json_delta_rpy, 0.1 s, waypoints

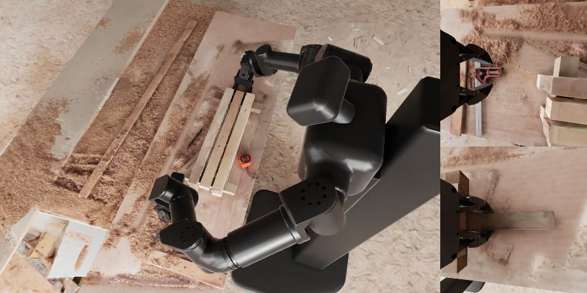R 360 -534 16, 6 3 -100, -100 1 -6, 45. L 433 203 61, -1 1 -100, -100 -8 1, 58. Camera 145 522 1329, 15 -48 -86, -95 -30 0

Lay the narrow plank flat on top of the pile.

{"right": {"position": {"x": 0.5, "y": -34.6, "z": 3.3}, "rotation": {"roll": -5.7, "pitch": 0.0, "yaw": -0.4}, "grip": 0.00}, "left": {"position": {"x": -9.7, "y": -2.9, "z": 43.3}, "rotation": {"roll": -0.3, "pitch": -0.1, "yaw": -0.1}}}
